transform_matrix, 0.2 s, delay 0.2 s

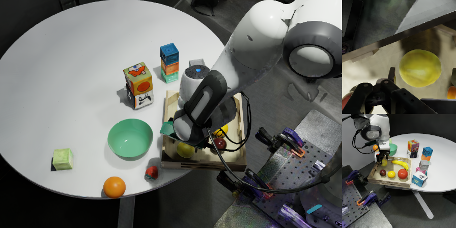R 439 117 54, -2 12 -99, 96 29 1, 79. Camera 85 590 1110, 37 -42 -83, -75 -66 0
matrix: -0.291 0.956 -0.025 0.439 0.949 0.292 0.121 0.117 0.123 0.012 -0.992 0.054; gripper: 0.079

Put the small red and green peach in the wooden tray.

matrix: -0.483 0.876 -0.021 0.442 0.874 0.483 0.053 0.171 0.057 0.008 -0.998 0.111; gripper: 0.072
